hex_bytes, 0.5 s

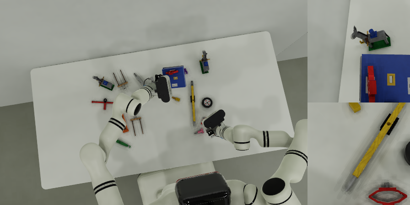R 264 1351 104, -15 96 22, 82 0 58, 29. L 38 1221 295, 41 78 47, 17 44 -88, 22. Camera 1385, -1 99 16, 100 1 0

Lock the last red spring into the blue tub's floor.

84E8068C98008008007FB800800800800800800FFF
